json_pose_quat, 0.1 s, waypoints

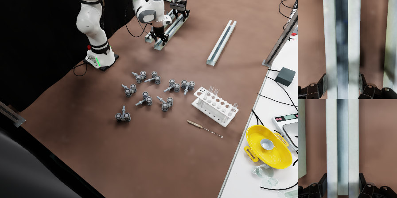R 257 -184 28, -1 10 -99, 100 2 -1, 57. L 249 170 28, 0 0 -100, -100 -1 0, 57. Camera 843 -1145 870, -36 46 -81, 84 54 -7
{"right": {"position": [0.257, -0.184, 0.028], "rotation": [0.040, -0.700, -0.712, -0.035], "gripper": 0.057}, "left": {"position": [0.249, 0.170, 0.028], "rotation": [0.001, 0.710, -0.704, -0.002], "gripper": 0.057}}

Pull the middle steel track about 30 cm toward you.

{"right": {"rotation": [0.037, -0.705, -0.708, -0.037], "gripper": 0.030}, "left": {"position": [0.250, 0.170, 0.029], "rotation": [-0.001, 0.707, -0.708, -0.002], "gripper": 0.030}}
